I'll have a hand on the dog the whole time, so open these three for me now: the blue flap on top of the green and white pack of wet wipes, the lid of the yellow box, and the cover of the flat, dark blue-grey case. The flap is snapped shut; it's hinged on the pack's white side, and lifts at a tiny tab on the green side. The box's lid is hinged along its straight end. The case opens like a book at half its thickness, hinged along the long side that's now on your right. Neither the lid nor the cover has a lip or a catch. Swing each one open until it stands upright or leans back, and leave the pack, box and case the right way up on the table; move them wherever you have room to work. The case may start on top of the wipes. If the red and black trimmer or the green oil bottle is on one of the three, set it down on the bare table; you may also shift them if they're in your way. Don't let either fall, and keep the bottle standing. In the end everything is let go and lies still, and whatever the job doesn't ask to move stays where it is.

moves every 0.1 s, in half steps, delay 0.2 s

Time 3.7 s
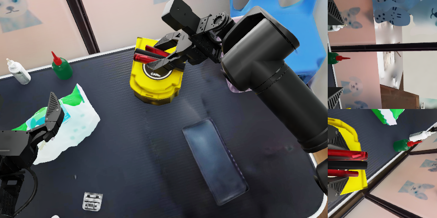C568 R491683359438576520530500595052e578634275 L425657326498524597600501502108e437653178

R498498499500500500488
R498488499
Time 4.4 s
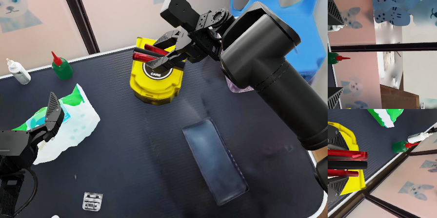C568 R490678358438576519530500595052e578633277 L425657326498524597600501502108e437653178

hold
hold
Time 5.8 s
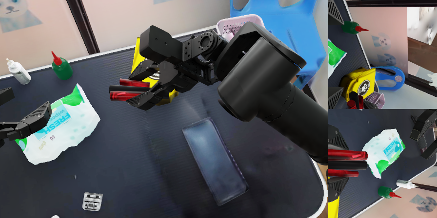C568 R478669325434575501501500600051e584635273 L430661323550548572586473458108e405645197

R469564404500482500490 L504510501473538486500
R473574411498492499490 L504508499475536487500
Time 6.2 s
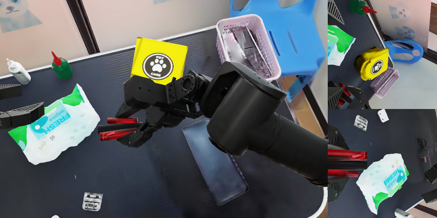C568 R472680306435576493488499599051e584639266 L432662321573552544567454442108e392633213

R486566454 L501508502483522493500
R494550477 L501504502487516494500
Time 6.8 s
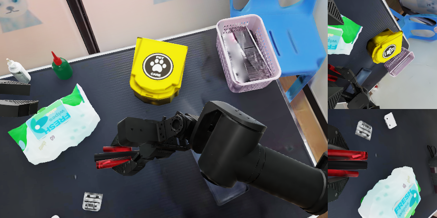C568 R468696295435575492487500599051e584645257 L432664321585550517548439437108e390624230

R499524498
R499514498
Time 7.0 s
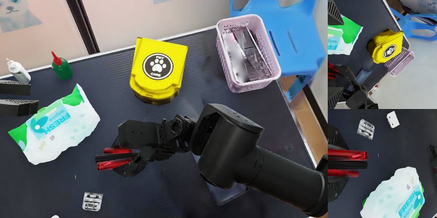C568 R468699294435575492487500599051e584645257 L432664321585550517548439437108e390624231

R499512498
R498506499500500500534
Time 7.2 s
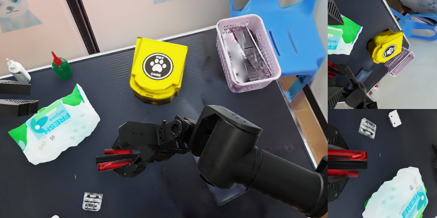C568 R468701294435575492487500599051e584645256 L432664321585550517548439437108e390624231

R498504499500500500534
R499502498500500500528
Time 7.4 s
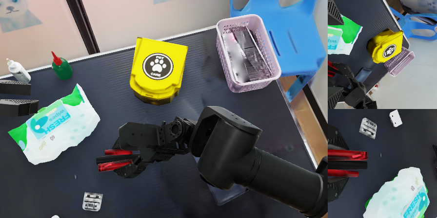C568 R468702294435575492487500599054e584645256 L432664321585550517548439437108e390624231

R501502498501500498512
hold
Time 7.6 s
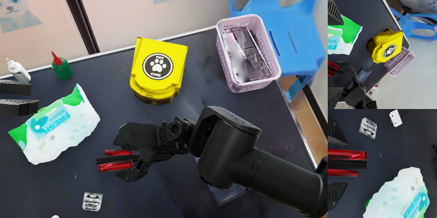C568 R468702294435575492487500599078e584645256 L432664321585550517548439437108e390624231

hold
hold
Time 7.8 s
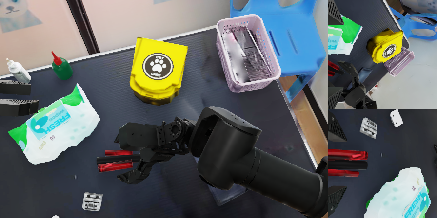C568 R468702294435576492487500599085e584645256 L432664321585550517548439437108e390624231

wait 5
R513478504 L501510498
R527454508 L499522498
R547428524 L502536492
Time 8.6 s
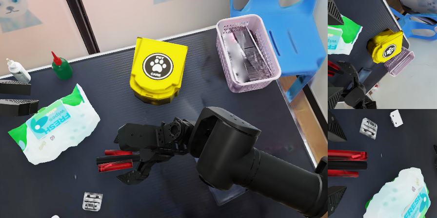C568 R468701294435576491487500599085e584645256 L432664321585550517548439437108e390624231

R562412532 L506542487
R573406550502508501481 L508546486
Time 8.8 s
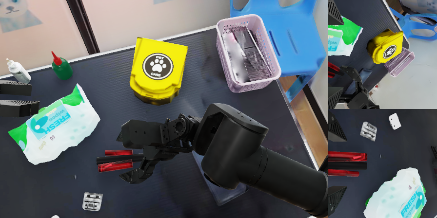C568 R472696294436576491487500599085e586644257 L433666321585549517548439437108e391625231

R579406558502516501481 L508546488
R585416568502518501465 L507536490
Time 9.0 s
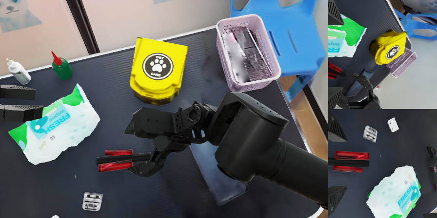C568 R478687298435576491487501599083e591641259 L433670320585549516548439437108e392626230

R586426570502518501474 L505524491
R591442580502520501464 L505510491
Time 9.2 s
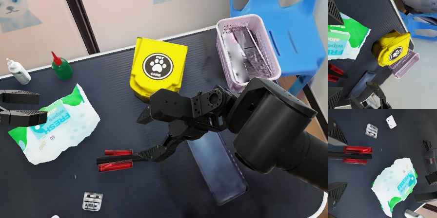C568 R486678304435576495493500600067e596638259 L434674319585549516548439437108e392628229

R594452585500520500474 L505502489
R596474594500520500465 L505496491
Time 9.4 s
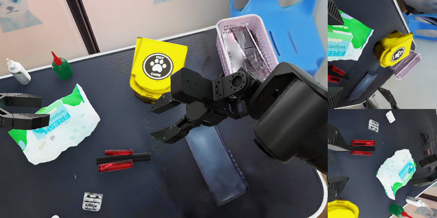C568 R495671311435576500499500600047e600636260 L435676318585550516548438437108e393629228

R594490600500522500476 L502496492
R583522595498516499478 L502492492
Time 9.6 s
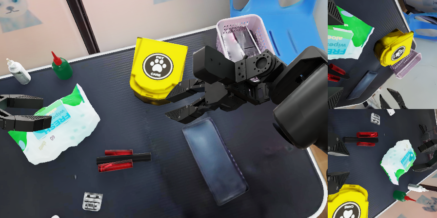C568 R504666320435575504506499600027e603633260 L436676317585549516548438437108e393629227

R572544589500510500489 L503490490
R550560566499506498500 L505488491
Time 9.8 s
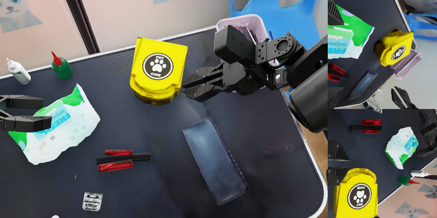C568 R512666329435575509512499599008e606631260 L436675316585550517548439437108e392629226

R527566545 L505486491
R502554521 L508484488
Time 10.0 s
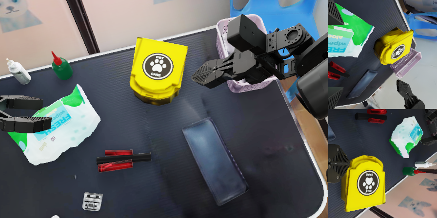C568 R518671338435575511515499599000e606631260 L437674316585550517548439437108e392629225

R495542509 L510482486
R496518505 L515480477
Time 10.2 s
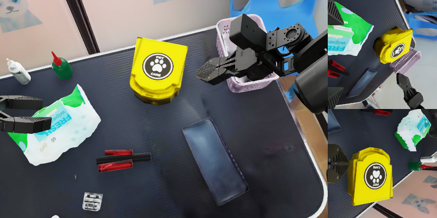C568 R520677342436576511516499599000e605631260 L437673315585550517548439437108e391629224

R500508500 L519476470
R502500501 L523476463
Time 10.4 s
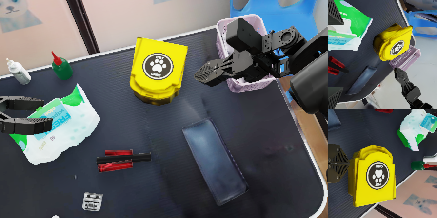C568 R520680342436576511516500599000e604632260 L439671313585549516548438437108e391628223

L526476462
L528484460
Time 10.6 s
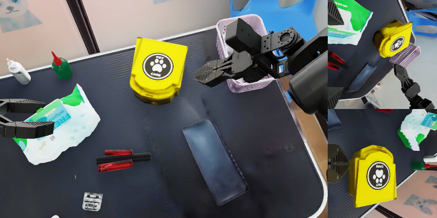C568 R519681343436576510516500599000e604632261 L441668310585549517548438437108e390628220

L528492460
L526504460
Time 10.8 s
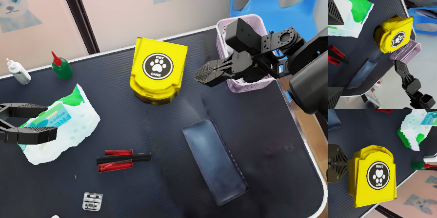C568 R519681343436576511516500599000e604632261 L444666307585549517548438437108e389629216

L525510463
L515508477
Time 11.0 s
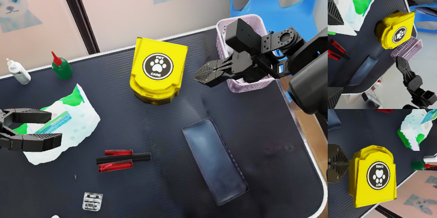C568 R519681342436576510516500599000e604632260 L447665303585549517548439437108e389630213

L505502491
hold
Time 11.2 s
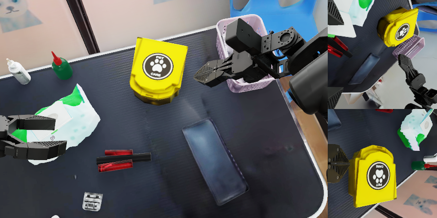C568 R519681343436576511516500599000e604632260 L449666300585550516548439437108e389630210

hold
hold
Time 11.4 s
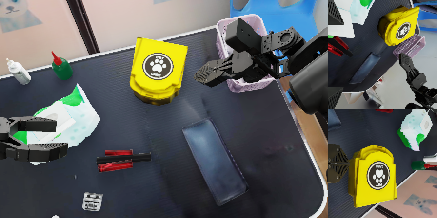C568 R520681343436576511516500599000e604632260 L450666299585550516548439437108e390631209

L482492505509502507493
L463484512517506513493
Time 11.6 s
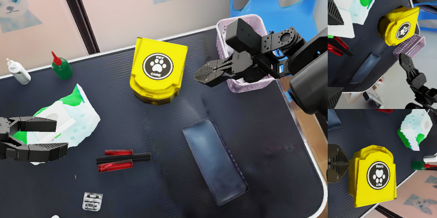C568 R520681343436576511516500599000e604632260 L450666299585550516548439437108e389631209

R502500501 L454478539526510520480
L457476563533514524483
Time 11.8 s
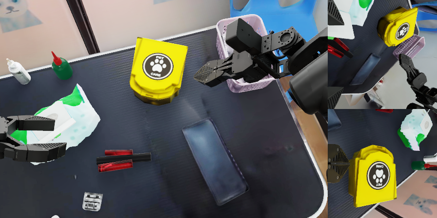C568 R520681343436576511516500599000e604632260 L447665300584551517549442434106e388629209

R502502501 L482484584537514525473
L504494595536514527480
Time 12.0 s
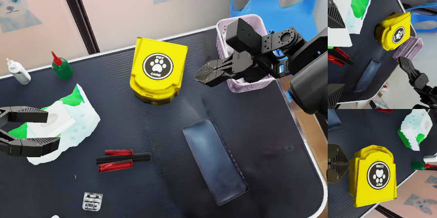C568 R520681343436576511516500599000e604632260 L443663304581556520550454427096e387627211

L527502595536516527472
R502500501 L535506595538518528480
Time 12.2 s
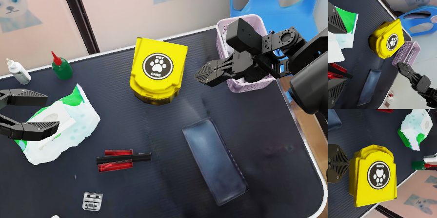C568 R520681343436576511516500599000e604632260 L441662314576561524550469419081e387626216

L543514589538516526472
L546520586537516525480
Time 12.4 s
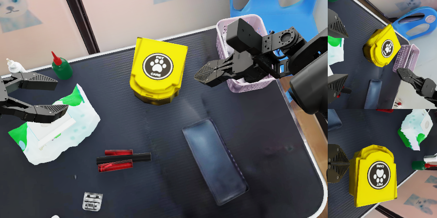C568 R520681343436576511516500599000e604632260 L443663324570565528548486413066e389627223

R502500501 L552528581536516527472
L555530578538516528480
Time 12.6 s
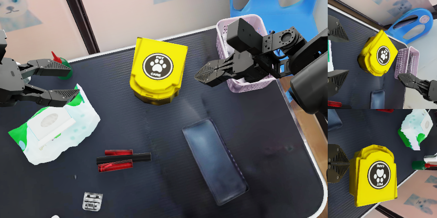C568 R520681343436576511516500599000e604632260 L447665333566567534543503410051e393628229

R502502501 L556538566535516524474
L554544559533514524482
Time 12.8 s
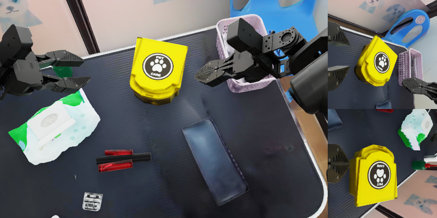C568 R520681343436576511516500599000e604632260 L452668342561569540537520409035e396629234

L547546540527512522482
L539544524522510517490
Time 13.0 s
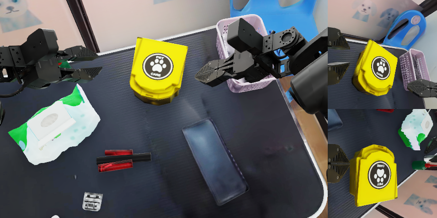C568 R520681343436576511516500599000e604632260 L458671349557568546530535411021e400631238

L523534513515508513488
L516530502510506509493
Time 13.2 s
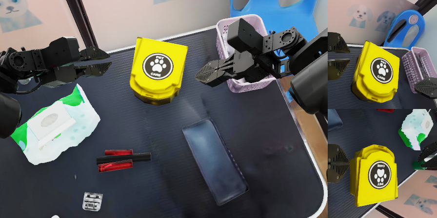C568 R520681343436576511516500599000e604632260 L462676353553567551523546414010e403632240

L508516500505502504500
L505508497
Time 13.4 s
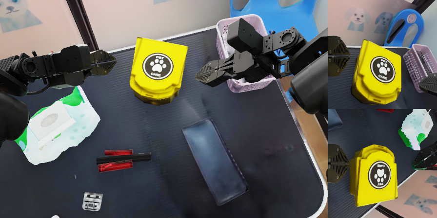C568 R520681343436576511516500599000e604632260 L465679354552567553519551416001e404633240

L501504498
hold
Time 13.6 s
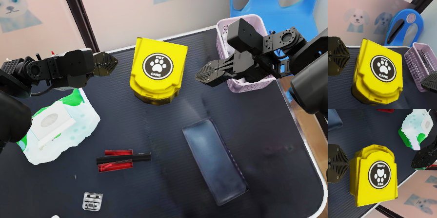C568 R520681343436576511516500599000e604632260 L465680354552567554518553417000e405633240

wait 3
R496510501 L502514501
R491520502 L504526501
R485530502 L511534497
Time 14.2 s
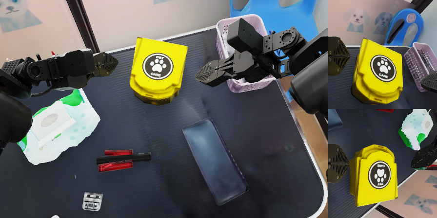C568 R520681343436576511516500599000e604632260 L465680354552566554518553417000e405634240

R480536503 L516536496
R478540504 L521540493
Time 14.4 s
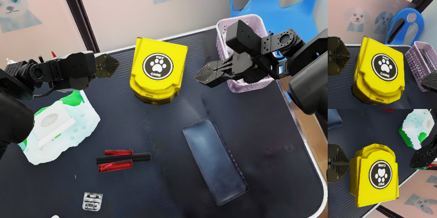C568 R520684343436576511516500599000e603633260 L466683354552566554519553417000e406634240

R476540504 L521542493
R479530502 L518532495
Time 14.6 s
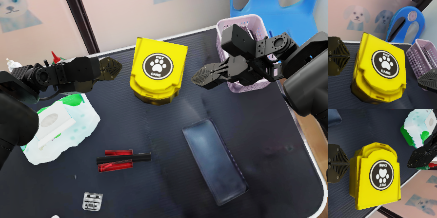C568 R518687344436576511516500599000e601634260 L468687354552566554519553417000e407635240

R481518501 L516520496
R484506504 L513508498
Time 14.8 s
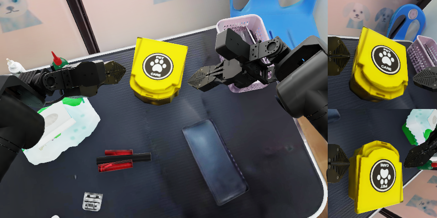C568 R516691344436576510516500599000e599636261 L470691353552567554519553417000e409636240

R482502503 L516502496
R484500504 L513498498
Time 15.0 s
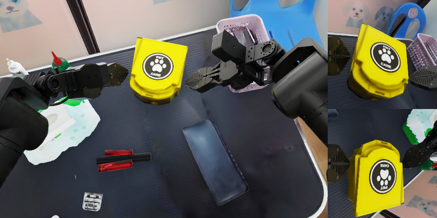C568 R515693344436576510516500599000e598636261 L471692353552567554518553417000e410637240

R487500502 L513496498
R491494504 L511494497
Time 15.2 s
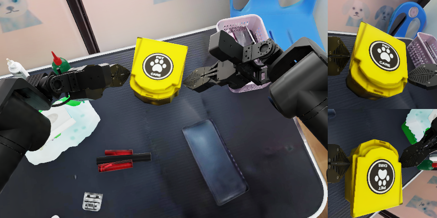C568 R513693344436576510516500599000e597636261 L472693353552567554519552417000e410637240

R489488501 L513488498
R489476503 L513476499
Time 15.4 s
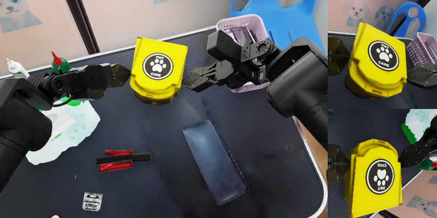C568 R513693345436576510516500599000e596637262 L472693353551567554519553417000e410637240

R489464503 L512464501
R490452507 L513452506
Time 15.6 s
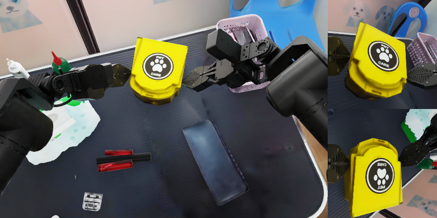C568 R513692345437577510517501599000e596636262 L472692353550567554519552417000e410637240

R490448512 L512446510
R492450514 L513448514
